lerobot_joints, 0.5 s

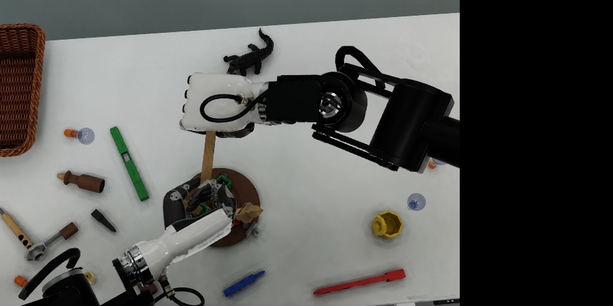R joints 81 -17 0 70 -116 5 19, 430 13 206, -25 16 -95, 20 97 12, 13, tips -66 120 166, -74 160 184, -68 118 134, -87 121 123, -107 124 112. L joints -19 26 -29 -106 -125 4 5, 354 23 198, 90 -15 -41, -17 -98 -3, 13, tips 29 117 189, 31 169 199, 38 127 148, 59 132 142, 80 135 135. Camera 102 10 931, 37 -3 -93, -9 -100 0
{"right_j1.pos": 81.0, "right_j2.pos": -16.8, "right_j3.pos": -0.1, "right_j4.pos": 70.3, "right_j5.pos": -115.8, "right_j6.pos": 5.3, "right_j7.pos": 18.9, "right_grip.pos": 14, "right_thumb_x.pos": -65.6, "right_thumb_y.pos": 119.7, "right_thumb_z.pos": 166.0, "right_index_x.pos": -73.8, "right_index_y.pos": 159.6, "right_index_z.pos": 183.6, "right_middle_x.pos": -67.8, "right_middle_y.pos": 117.6, "right_middle_z.pos": 134.5, "right_ring_x.pos": -87.4, "right_ring_y.pos": 120.5, "right_ring_z.pos": 123.1, "right_little_x.pos": -107.0, "right_little_y.pos": 123.7, "right_little_z.pos": 112.3, "left_j1.pos": -19.0, "left_j2.pos": 25.9, "left_j3.pos": -29.5, "left_j4.pos": -105.8, "left_j5.pos": -125.1, "left_j6.pos": 4.2, "left_j7.pos": 4.7, "left_grip.pos": 14, "left_thumb_x.pos": 29.1, "left_thumb_y.pos": 117.4, "left_thumb_z.pos": 188.8, "left_index_x.pos": 31.4, "left_index_y.pos": 168.9, "left_index_z.pos": 198.7, "left_middle_x.pos": 37.6, "left_middle_y.pos": 126.9, "left_middle_z.pos": 148.3, "left_ring_x.pos": 59.1, "left_ring_y.pos": 131.7, "left_ring_z.pos": 141.6, "left_little_x.pos": 80.4, "left_little_y.pos": 135.5, "left_little_z.pos": 135.3}

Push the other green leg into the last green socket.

{"right_j1.pos": 80.9, "right_j2.pos": -17.1, "right_j3.pos": -0.1, "right_j4.pos": 70.9, "right_j5.pos": -115.9, "right_j6.pos": 5.4, "right_j7.pos": 18.7, "right_grip.pos": 24, "right_thumb_x.pos": -65.6, "right_thumb_y.pos": 119.5, "right_thumb_z.pos": 166.1, "right_index_x.pos": -74.0, "right_index_y.pos": 162.1, "right_index_z.pos": 183.9, "right_middle_x.pos": -67.8, "right_middle_y.pos": 117.6, "right_middle_z.pos": 134.5, "right_ring_x.pos": -87.4, "right_ring_y.pos": 120.5, "right_ring_z.pos": 123.1, "right_little_x.pos": -107.0, "right_little_y.pos": 123.7, "right_little_z.pos": 112.3, "left_j1.pos": -18.9, "left_j2.pos": 25.8, "left_j3.pos": -29.6, "left_j4.pos": -105.8, "left_j5.pos": -125.0, "left_j6.pos": 3.6, "left_j7.pos": 4.6, "left_grip.pos": 0, "left_thumb_x.pos": 29.1, "left_thumb_y.pos": 117.3, "left_thumb_z.pos": 188.9, "left_index_x.pos": 31.4, "left_index_y.pos": 169.6, "left_index_z.pos": 198.8, "left_middle_x.pos": 37.6, "left_middle_y.pos": 126.9, "left_middle_z.pos": 148.2, "left_ring_x.pos": 59.1, "left_ring_y.pos": 131.7, "left_ring_z.pos": 141.6, "left_little_x.pos": 80.4, "left_little_y.pos": 135.5, "left_little_z.pos": 135.2}
